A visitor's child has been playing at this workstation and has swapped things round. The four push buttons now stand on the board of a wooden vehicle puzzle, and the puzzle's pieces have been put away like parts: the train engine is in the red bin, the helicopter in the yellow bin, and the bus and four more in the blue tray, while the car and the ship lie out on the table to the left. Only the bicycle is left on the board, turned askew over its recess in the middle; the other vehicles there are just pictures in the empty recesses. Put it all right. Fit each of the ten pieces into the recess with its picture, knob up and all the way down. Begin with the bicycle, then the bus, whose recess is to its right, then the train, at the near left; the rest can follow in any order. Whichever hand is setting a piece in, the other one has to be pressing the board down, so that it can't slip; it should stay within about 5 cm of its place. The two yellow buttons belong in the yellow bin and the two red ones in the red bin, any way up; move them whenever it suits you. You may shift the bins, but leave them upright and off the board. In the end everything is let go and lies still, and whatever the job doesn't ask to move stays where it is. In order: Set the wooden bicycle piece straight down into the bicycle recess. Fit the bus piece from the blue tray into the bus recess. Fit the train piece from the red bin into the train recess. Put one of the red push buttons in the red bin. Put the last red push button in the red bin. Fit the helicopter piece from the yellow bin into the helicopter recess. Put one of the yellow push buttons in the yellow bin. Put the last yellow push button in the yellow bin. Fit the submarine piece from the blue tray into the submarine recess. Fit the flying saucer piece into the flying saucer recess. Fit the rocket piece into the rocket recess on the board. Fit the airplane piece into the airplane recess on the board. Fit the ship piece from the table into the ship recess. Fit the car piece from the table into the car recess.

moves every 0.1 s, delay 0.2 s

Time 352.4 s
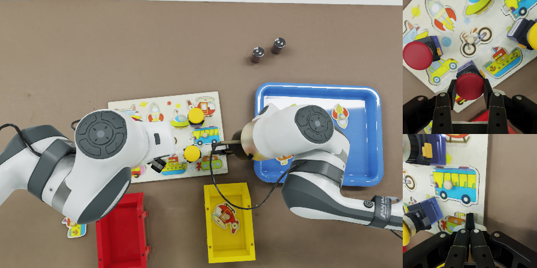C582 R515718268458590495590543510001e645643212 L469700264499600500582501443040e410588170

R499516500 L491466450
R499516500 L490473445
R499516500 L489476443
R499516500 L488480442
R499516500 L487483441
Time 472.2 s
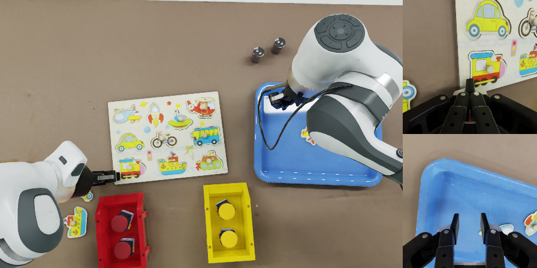C582 R564705296505600492597497526033e637630211 L450718251544589507589455509001e403584161

R554494477496499495505 L497519497497501503500
R553494477496499495500 L497519497497501503500
R553494477496499495500 L497519497497501503500
R553494478496499496500 L497519497497501503500
R551500478496499496500 L497519497497501503500
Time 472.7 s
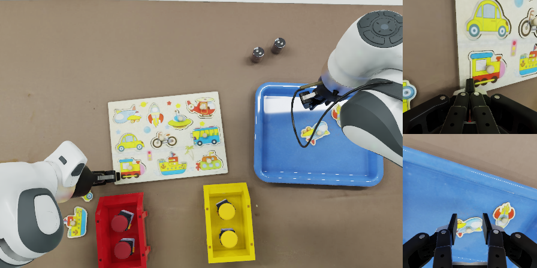C582 R580705296507599490596496526038e644629207 L450718251544589507589455509001e403584161

R546505478496499496500 L497519497497501503500
R534506478497499496500 L497519497497501503500
R524513479497499496500 L497519497497501503500
R515516481498499496500 L497519497497501503500
R511519483498499496500 L497519497497501503500
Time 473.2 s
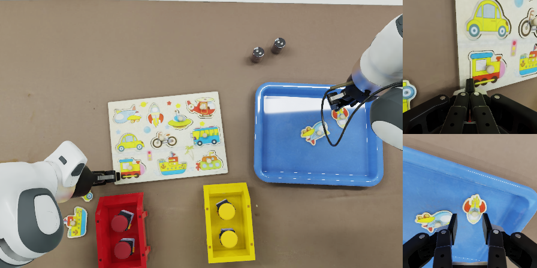C582 R596707295507599487596496527038e651629202 L450718251544589507589455509001e403584161

R509517485499499497500 L497519497497501503500
R508512487500499497500 L497519497497501503500
R506506488 L497519497497501503500
R505503488 L497519497497501503500
R505501488 L497519497497501503500
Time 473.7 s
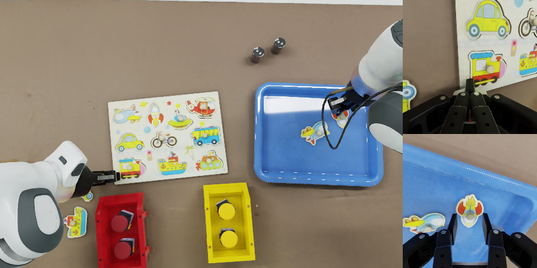C582 R597712294509599486596495527038e652629202 L450718251544589507589455509001e403584161

R505501488 L497519497497501503500
R505501489 L497519497497501503500
R505499491 L497519497497501503500
R505497494 L497519497497501503500
R503499497 L497519497497501503500
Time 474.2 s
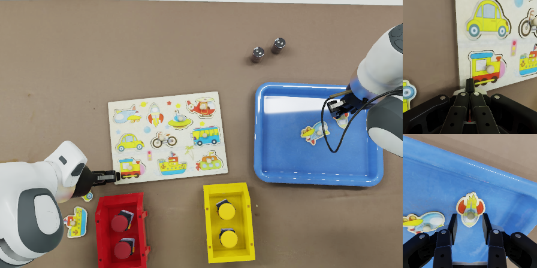C582 R598714292509599485596495528038e652629201 L450718251544589507589455509001e403584161

R501502499 L497519497497501503500
R499506501 L497519497497501503500
R499510501 L497519497497501503500
R500509502 L497519497497501503500
R499510502 L497519497497501503500
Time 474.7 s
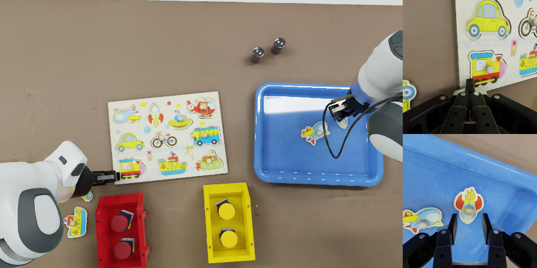C582 R599714290511598486595494529038e653628199 L450718251544589507589455509001e403584161

R499511503 L497519497497501503500
R498509503 L497519497497501503500
R498507503 L497519497497501503500
R497505503 L497519497497501503500
R497504503 L497519497497501503500
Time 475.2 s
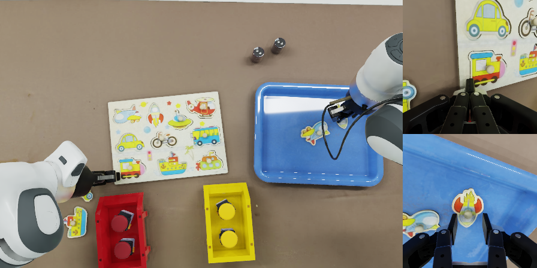C582 R599716290511598486595493529038e653628199 L450718251544589507589455509001e403584161

R497504503 L497519497497501503500
R497504503 L497519497497501503500
R497503503 L497519497497501503500
R497502503 L497519497497501503500
R497501503 L497519497497501503500
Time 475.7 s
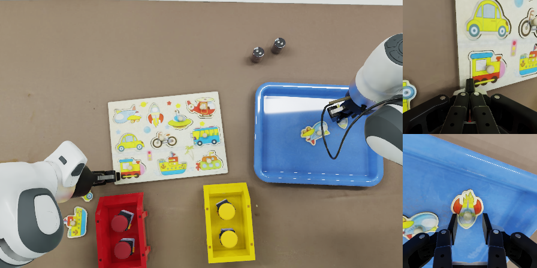C582 R599717290512598486596493528038e653628200 L450718251544589507589455509001e403584161

R498500503 L497519497497501503500
R499500503 L497519497497501503500
R500500502 L497519497497501503500
L497519497497501503500
L497519497497501503500
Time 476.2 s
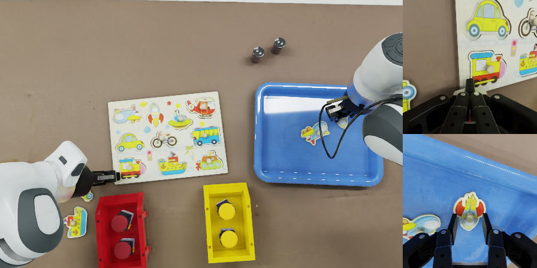C582 R599717291511598487596493528038e653629200 L450718251544589507589455509001e403584161

L497519497497501503500
L497519497497501503500
R501498499 L497519497497501503500
R501498499 L497519497497501503500
R501498499 L497519497497501503500
R501498499 L497519497497501503500
L497519497497501503500
L497519497497501503500
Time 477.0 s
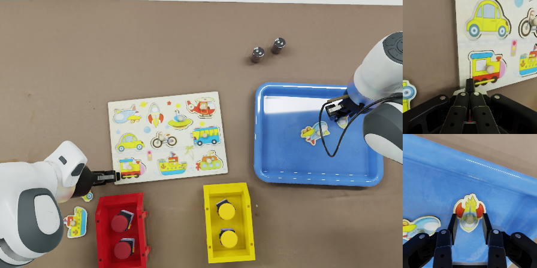C582 R599718291511598486596494527038e653629200 L450718251544589507589455509001e403584161

L497519497497501503500
L497519497497501503500
L497519497497501503500
L497519497497501503500
R501500500500500500462 L497519497497501503500
R501500500500500500462 L497519497497501503500
R501500500500500500463 L497519497497501503500
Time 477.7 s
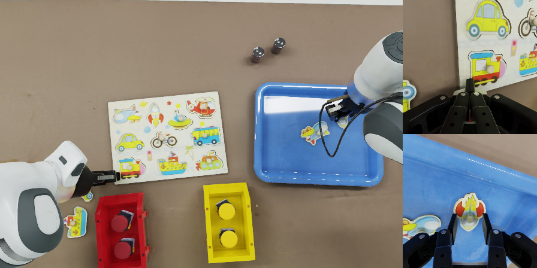C582 R598717291511598486596493527037e653629201 L450718251544589507589455509001e403584161

R501500500500500500479 L497519497497501503500
R501500500500500500488 L497519497497501503500
R501500500500500500488 L497519497497501503500
R501500500500500500488 L497519497497501503500
R500500499 L497519497497501503500
R500500499 L497519497497501503500
L497519497497501503500
L497519497497501503500
R500490499500497500490 L497519497497501503500
R500479499500493500490 L497519497497501503500
R499467499500486500490 L497519497497501503500
